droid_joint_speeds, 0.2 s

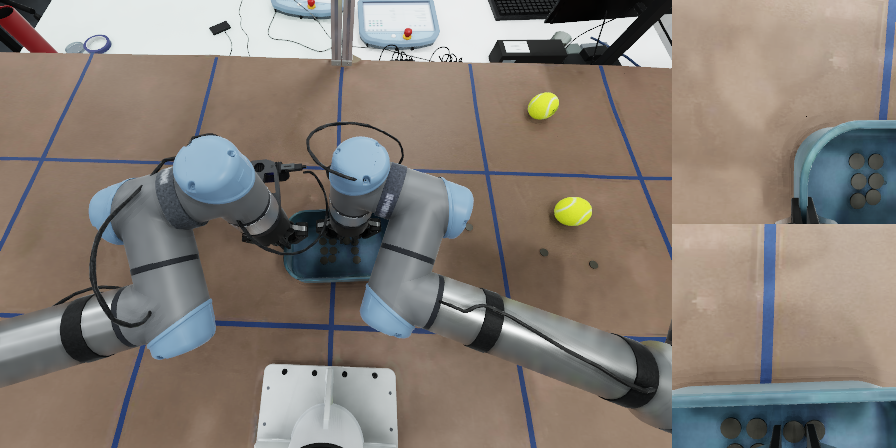R joints 25 -46 85 -86 107 70, 401 -34 28, 0 0 -100, 4 -100 0, 24. L joints -26 -123 -100 -97 -109 -78, 372 99 68, 1 -11 -99, 7 -99 11, 7. Camera 199 -14 647, 36 1 -93, 3 -100 0

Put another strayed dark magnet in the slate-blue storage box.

[0.12, -0.22, 0.58, -0.38, 0.08, -0.09, 0.61, 0.00, 0.00, 0.00, 0.00, 0.00, 0.00, 1.00]
